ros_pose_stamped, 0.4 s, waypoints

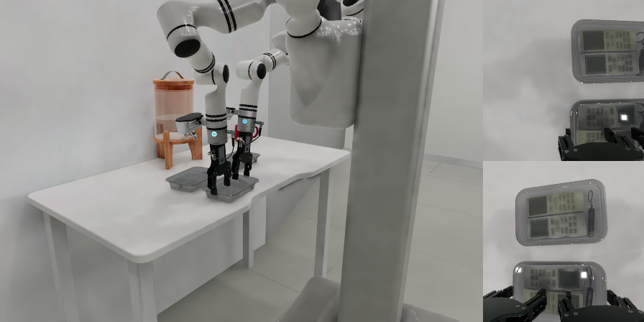R 237 70 45, 0 18 -98, 4 -98 -18, 62. L 231 189 43, 0 -9 -100, 4 -100 9, 62. Camera -394 1014 425, 53 -80 -28, -83 -56 0
right_pose: {position: {x: 0.2373, y: 0.0704, z: 0.0449}, orientation: {x: -0.996, y: -0.022, z: -0.002, w: 0.091}}
right_gripper: {position: 0.0620}
left_pose: {position: {x: 0.2314, y: 0.1892, z: 0.0430}, orientation: {x: 0.999, y: 0.022, z: 0.000, w: 0.043}}
left_gripper: {position: 0.0620}

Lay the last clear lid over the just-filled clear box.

right_pose: {position: {x: 0.2361, y: 0.0655, z: 0.0441}, orientation: {x: -0.995, y: -0.024, z: -0.001, w: 0.096}}
left_pose: {position: {x: 0.2307, y: 0.1928, z: 0.0427}, orientation: {x: 0.999, y: 0.022, z: 0.000, w: 0.048}}
